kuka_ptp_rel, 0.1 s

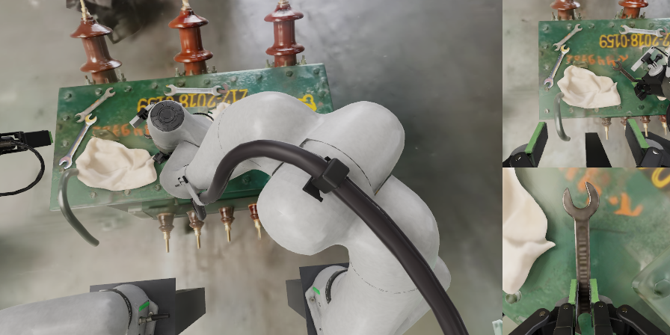R joints 31 27 13 -123 -16 164 12, 448 150 57, 18 19 -97, 73 -69 0, 17. L joints 5 -63 7 -160 1 126 10, 351 358 397, 50 -1 -87, 2 -100 3, 91. Camera 62 -59 966, 32 -3 -95, -8 -100 0

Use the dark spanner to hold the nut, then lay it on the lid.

R: PTP_REL {A1 0.07, A2 0.04, A3 -0.07, A4 0.00, A5 0.07, A6 0.04, A7 -0.07}
R: GRIP(0.0)
